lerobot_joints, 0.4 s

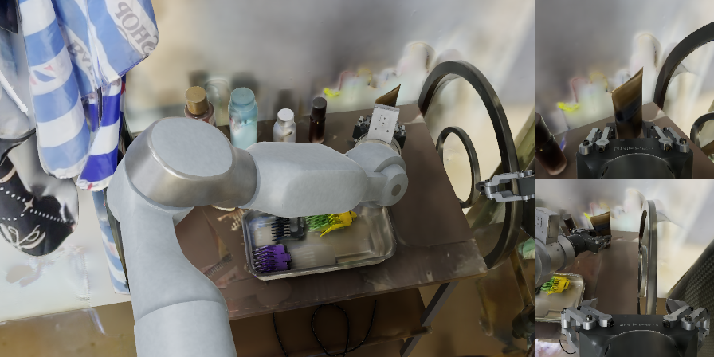R joints -105 -20 75 136 148 -28 57, 429 -226 227, 57 8 -82, 13 -99 -1, 102. L joints 156 80 -86 -80 -122 -8 -38, 680 -116 75, 78 -32 -54, -38 -93 0, 38. Camera -10 184 957, 55 -6 -84, -11 -99 0
{"right_j1.pos": -104.9, "right_j2.pos": -19.7, "right_j3.pos": 74.9, "right_j4.pos": 135.6, "right_j5.pos": 147.7, "right_j6.pos": -28.0, "right_j7.pos": 57.0, "right_grip.pos": 100, "left_j1.pos": 156.4, "left_j2.pos": 79.6, "left_j3.pos": -85.8, "left_j4.pos": -80.5, "left_j5.pos": -122.3, "left_j6.pos": -7.8, "left_j7.pos": -38.4, "left_grip.pos": 37}

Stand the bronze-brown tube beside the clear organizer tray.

{"right_j1.pos": -104.9, "right_j2.pos": -19.7, "right_j3.pos": 74.9, "right_j4.pos": 135.6, "right_j5.pos": 147.7, "right_j6.pos": -28.0, "right_j7.pos": 57.0, "right_grip.pos": 100, "left_j1.pos": 154.4, "left_j2.pos": 74.3, "left_j3.pos": -83.5, "left_j4.pos": -86.4, "left_j5.pos": -118.9, "left_j6.pos": -7.8, "left_j7.pos": -33.6, "left_grip.pos": 27}
